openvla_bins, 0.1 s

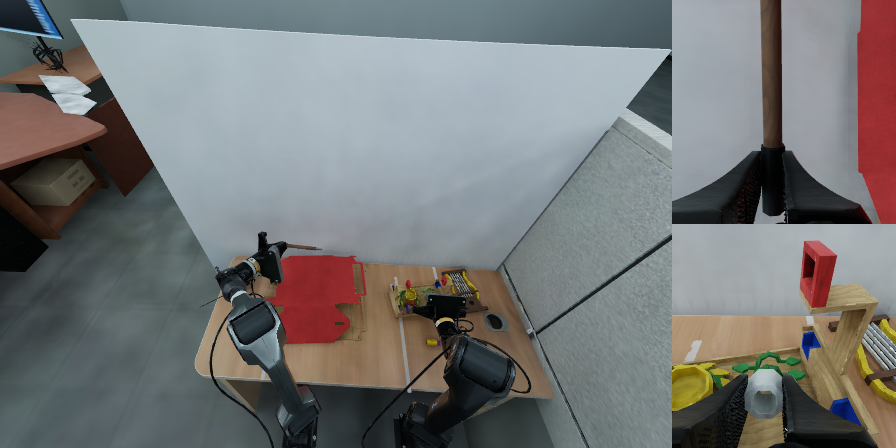R 333 255 936, 7 -33 94, 100 7 -5, 23. L -184 77 937, 52 -38 77, 11 92 38, 15. Camera 924, 3 -69 -72

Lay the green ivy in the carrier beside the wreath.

128 128 128 128 128 128 27 128 128 128 128 128 128 0
